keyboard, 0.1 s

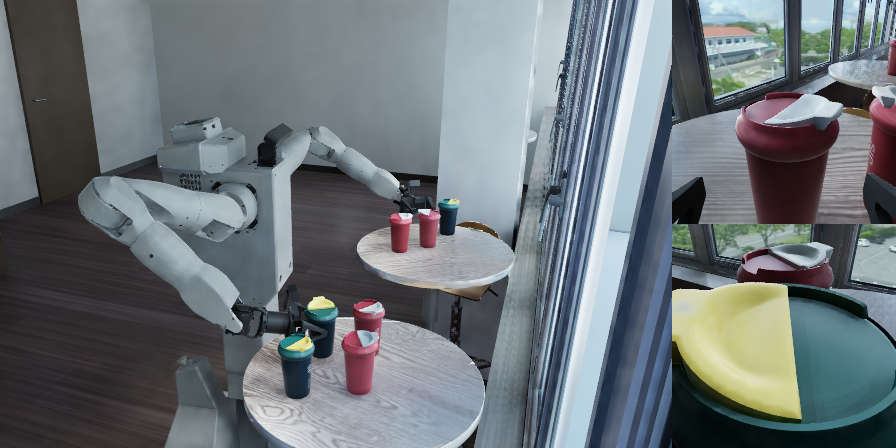R -41 779 1358, 96 19 19, 19 1 -98, 78. L 342 759 2236, 25 -2 -97, -97 1 -25, 89. Base. Head 0 32. Camera 871, 0 34 94, 100 0 0

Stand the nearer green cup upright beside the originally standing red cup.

R> r1 x21
